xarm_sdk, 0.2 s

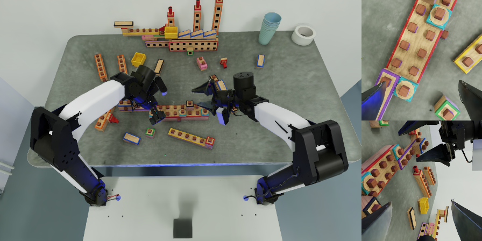R 330 -62 167, 27 90 -35, 21 30 93, 66. L 317 94 103, 19 -28 -94, -90 -44 -5, 83. Camera -125 -9 823, 48 1 -88, -1 -100 -1
right.set_servo_cartesian([329.8, -62.5, 167.1, 110.7, -6.3, 160.6])
right.set_gripper_position(631)
left.set_servo_cartesian([316.5, 94.1, 103.1, -177.1, -19.6, -65.0])
left.set_gripper_position(805)

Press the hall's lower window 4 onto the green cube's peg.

right.set_servo_cartesian([329.8, -62.6, 166.9, 110.7, -6.3, 160.5])
right.set_gripper_position(633)
left.set_servo_cartesian([327.5, 85.8, 98.1, -178.5, -17.5, -75.5])
left.set_gripper_position(807)
